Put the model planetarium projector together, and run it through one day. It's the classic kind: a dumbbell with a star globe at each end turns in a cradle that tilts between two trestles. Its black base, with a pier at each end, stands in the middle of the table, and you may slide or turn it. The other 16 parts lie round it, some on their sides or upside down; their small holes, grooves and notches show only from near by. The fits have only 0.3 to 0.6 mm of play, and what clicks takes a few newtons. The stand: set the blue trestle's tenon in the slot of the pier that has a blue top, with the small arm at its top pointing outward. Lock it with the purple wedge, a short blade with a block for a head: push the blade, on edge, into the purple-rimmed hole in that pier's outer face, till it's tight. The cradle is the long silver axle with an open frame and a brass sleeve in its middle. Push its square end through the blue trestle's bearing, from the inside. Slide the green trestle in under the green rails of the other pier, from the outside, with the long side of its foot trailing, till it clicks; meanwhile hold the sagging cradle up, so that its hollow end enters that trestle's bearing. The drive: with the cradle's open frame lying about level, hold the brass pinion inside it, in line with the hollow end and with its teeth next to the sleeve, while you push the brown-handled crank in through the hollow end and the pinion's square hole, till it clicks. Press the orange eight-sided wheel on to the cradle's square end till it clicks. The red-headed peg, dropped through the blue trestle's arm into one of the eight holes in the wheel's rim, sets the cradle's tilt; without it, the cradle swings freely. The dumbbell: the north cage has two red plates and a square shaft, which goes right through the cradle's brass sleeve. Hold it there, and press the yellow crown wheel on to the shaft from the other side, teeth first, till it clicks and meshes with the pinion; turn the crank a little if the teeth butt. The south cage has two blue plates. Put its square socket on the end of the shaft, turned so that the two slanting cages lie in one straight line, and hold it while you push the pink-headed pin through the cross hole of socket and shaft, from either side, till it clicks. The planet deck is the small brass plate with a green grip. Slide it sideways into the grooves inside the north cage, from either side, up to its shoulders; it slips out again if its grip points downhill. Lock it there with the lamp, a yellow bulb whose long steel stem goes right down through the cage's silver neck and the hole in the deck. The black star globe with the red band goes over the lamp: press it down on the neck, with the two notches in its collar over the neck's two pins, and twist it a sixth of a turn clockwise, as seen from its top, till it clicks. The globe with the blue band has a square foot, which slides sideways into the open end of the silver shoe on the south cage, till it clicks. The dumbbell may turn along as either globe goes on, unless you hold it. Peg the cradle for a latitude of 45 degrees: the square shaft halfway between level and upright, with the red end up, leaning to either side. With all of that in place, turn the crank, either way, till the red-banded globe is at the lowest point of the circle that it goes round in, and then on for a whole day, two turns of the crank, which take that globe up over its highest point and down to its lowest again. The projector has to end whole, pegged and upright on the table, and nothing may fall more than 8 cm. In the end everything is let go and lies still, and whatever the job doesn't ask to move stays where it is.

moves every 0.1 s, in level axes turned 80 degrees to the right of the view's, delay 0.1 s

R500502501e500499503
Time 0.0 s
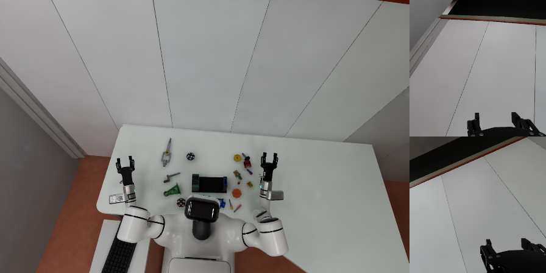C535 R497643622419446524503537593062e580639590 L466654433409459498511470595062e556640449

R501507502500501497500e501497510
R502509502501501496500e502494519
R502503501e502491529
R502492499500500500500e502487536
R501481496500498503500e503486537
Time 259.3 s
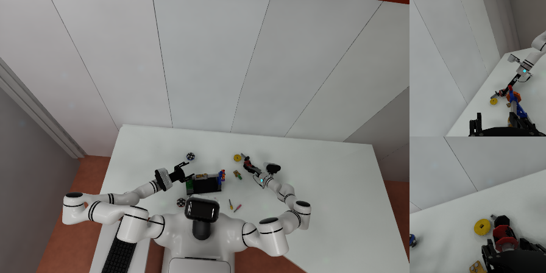C535 R484708608423559476506545589044e581617622 L500648517458536583588538528055e542590403

R501501500500501500460
R501501500500500499460
R501501500500500499460e497497501
R501501501501500500460
hold
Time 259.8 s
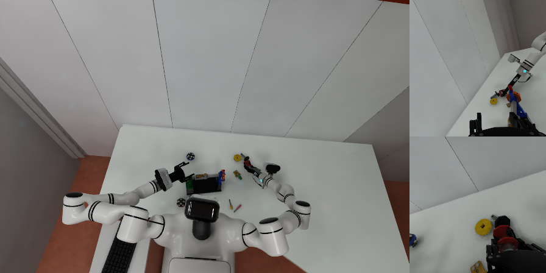C535 R484708608423559476506545589042e581618622 L500648517458536583588538528055e542590403

hold
hold
hold
L498503501496503506500
L495505501493506513500
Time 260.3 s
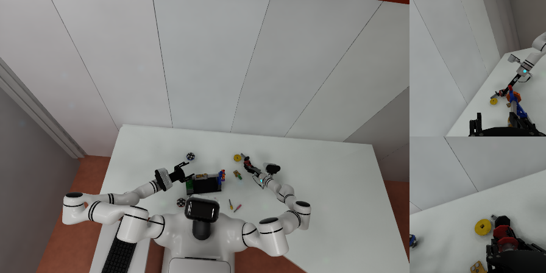C535 R484708608423559476507546589042e581618622 L499648517458537583587542526055e541590403

L493507501493506515500
L492510501492506516500
L493509502492506515500
L494506503492506515500
L496504504492507516500
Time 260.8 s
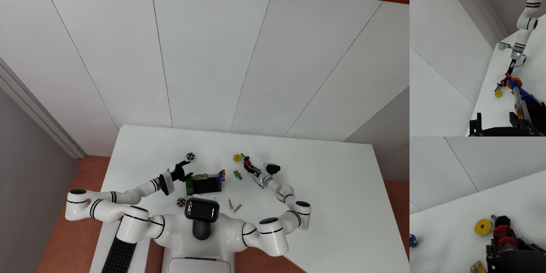C535 R484708608423559476507546589042e581618622 L496652517457537582573568508055e538592405

L497503504493506515500
L499502505492506515500
L500501506492506515500
L500500507493506514500
L500500506492506514500
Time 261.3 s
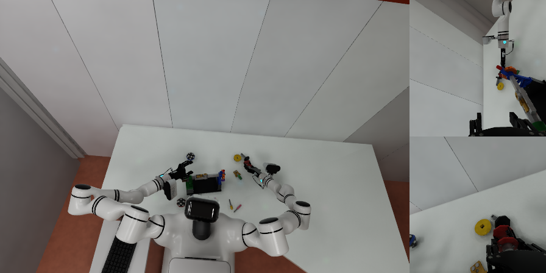C535 R484708608423559476507546589042e581618622 L495654520456537582550586488055e533592408

L499500506492506515500
L499500507493507515500
L500501506492507514500
L499501506491506515500
L500500507492506515500
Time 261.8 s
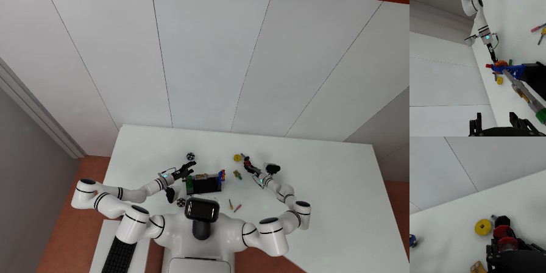C535 R484708608423559476507546589042e581618622 L494655522455537581521593469055e528592412

L501500507493506514500
L500501507492506514500
L500501506492506515500
L500500507492506515500
L500501506492507515500
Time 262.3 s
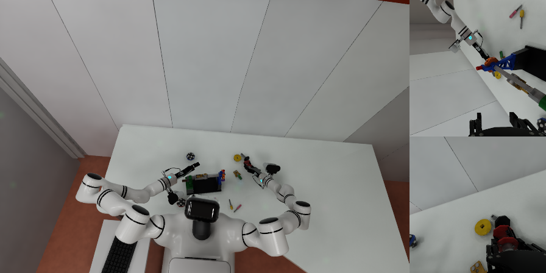C535 R484708608423559476507546589042e581617622 L494655525454537581490588454055e523592417

L500500507492507514500
L500501506491506515500
R500490500 L500500506492506515500
R500480500 L501500506492506514500
R499469497498502497490 L500500505492505513500
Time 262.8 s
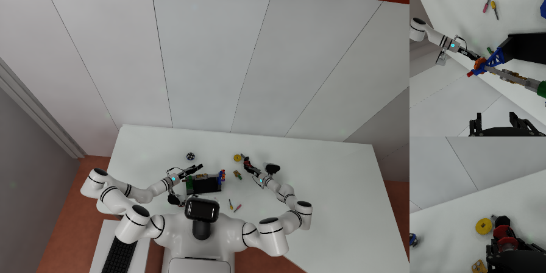C535 R484706607424560476507545589042e581613625 L494656528453537580461573444055e519592422

R500465493496503494490 L500500505494505510500
R499464490496503494490 L501500505495504509500
R499467487496504493490 L500500503494504510500
R499468481495504492490 L501500504494504509500
R498467479495504492490 L500500504494504510500
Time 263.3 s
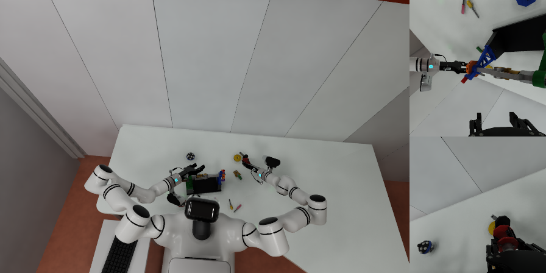C535 R486691599432569475521551583042e579596632 L494656530452537580444557440055e516592426

R498468478496504492490 L501500504494505510500
R498469476496503493490 L501500503494504509500
R498469474496503493490 L499500503494504510500
R496479484498502496490 L501500502497503505500
R496479482498502497490e490483495 L500500502497502505500
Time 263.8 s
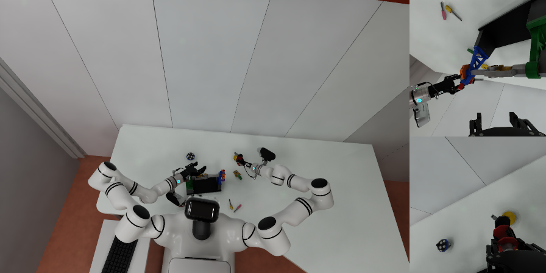C535 R487678589440576475534552578042e570579630 L494656532452537580432542440055e514591430

R502479476497505493490e487478491 L500501502495504509500
R500472468495504493490 L500500503494504510500
R497480480498501497490 L500500501496502506500
R497482481498502496490 L501499502497503505500
R501480474497505493490 L501500502494504509500
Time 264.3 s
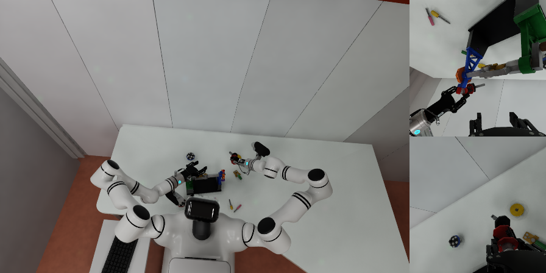C535 R489671580449583476547550573042e563568625 L494656533452537580423527441055e512591432

R499473465496505493490 L500499503494504510500
R499482478497502496490 L501500502497502505500
R499485478497502496490 L501500501496503506500
R501482473497505493490 L501500501494504509500
R500477462496505492490 L501499502494504509500
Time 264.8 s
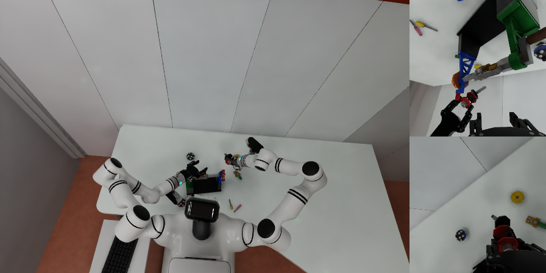C535 R490662567457587477559547566042e557561618 L494656534451537579417508445055e511591435

R500486476498503495490 L501500502497502505500
R501488476498503494490 L501499502496503506500
R503486470497506491490 L501500501494504510500
R501483463496505492490 L501499501494504509500
R503488469497505492490 L501500502494504509500
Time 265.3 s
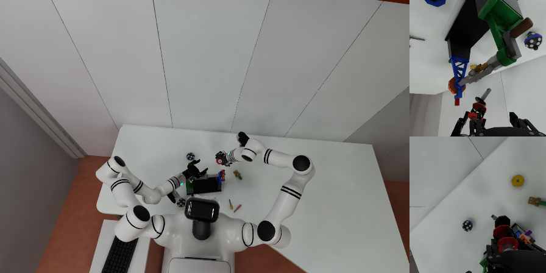C535 R491655554468592477571539558042e551558609 L494656535451537579414491450055e510590438

R502491473498506492490 L500499502495504509500
R502493475498505493490 L501500501495503507500
R502494478498503494490 L500500501496503506500
R502497482498503495490 L501500501498502503500
R501500485499503495490
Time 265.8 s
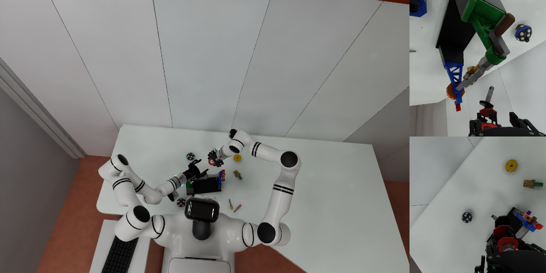C535 R492652545478595478581531549042e545557601 L494655535451537579413477456055e509589441

R501501487499503496490
R501500487498502497490
R501499488498502497490
R500499489499502497490
R500499488499502496490
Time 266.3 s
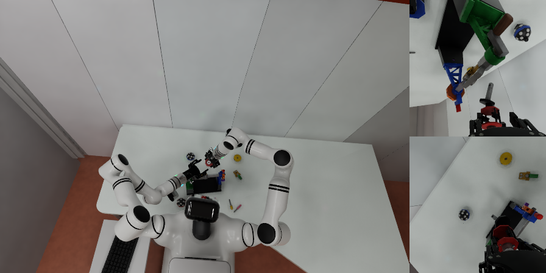C535 R493653541483596479586525545042e542559596 L494655535451537579413477456055e508589441

R500499490
R500499493
R500499495
R499498496
R499498496
R499499496
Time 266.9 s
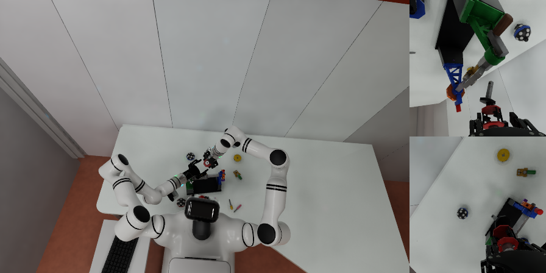C535 R493653540486597479587523544042e541560593 L494655535451537579413477456055e508589441

R499499498
hold
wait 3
L496503506
L493506511501500499500
L493505513
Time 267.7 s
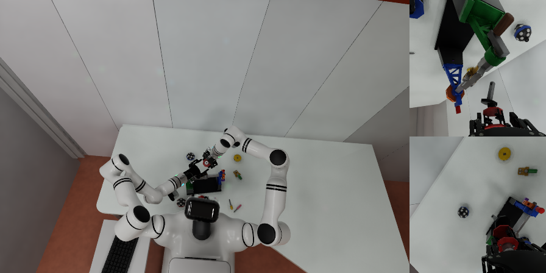C535 R493653539485597478587523544042e541560593 L493657537451537579413478456055e508589442

L496503507
L497502506
L496503507
L496502508
L496502507
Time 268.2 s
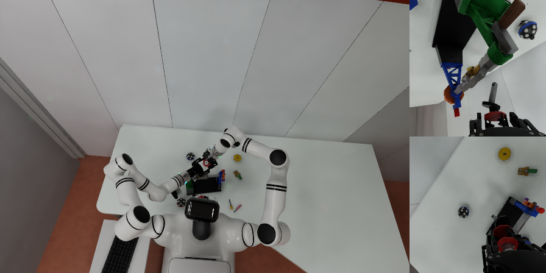C535 R493653539485597478587523544042e541560593 L491658541451537579413478456055e508591446

L497502504
L497502504
L496502506
L497500505
L499500502501500500460
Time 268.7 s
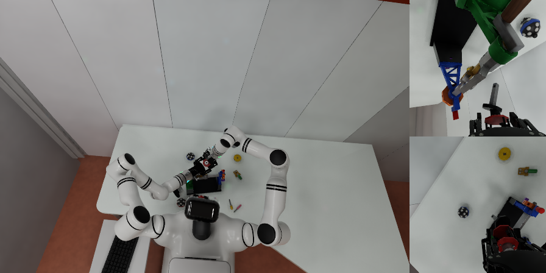C535 R493653539485597478587523544042e541560593 L490659543451537579413478456055e507591447

L500500500501500500460
L500500500500500500460
L500500500500500499460
L500500500500500499460
hold
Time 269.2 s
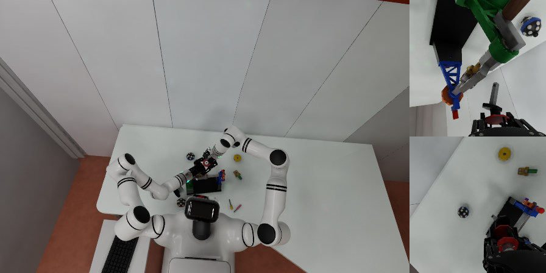C535 R493653539485597478587523544042e541560593 L489659543451537579413478456042e507591447

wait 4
R500500500500500500514
R500500500500500500512
R500500500500500500509
hold
hold
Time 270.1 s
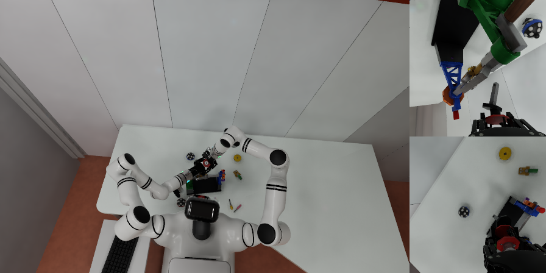C535 R493653539485596478587523544052e542559594 L490659543451537579413479456042e507591447

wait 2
R502491503
R503482504
R503477504
R504478505
R503487503
R501496500
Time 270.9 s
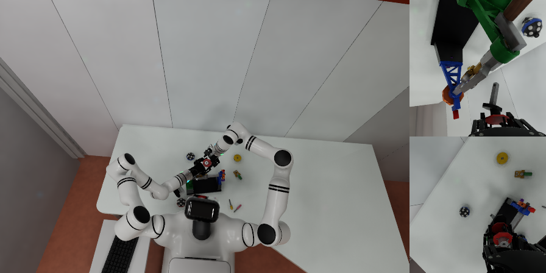C535 R494644541485596478587523543052e544555596 L490659543451537579413479456042e507591447

hold
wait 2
R499498504499508501510
R498497510497515502510
R494499516497517503506
R493502518497518503500
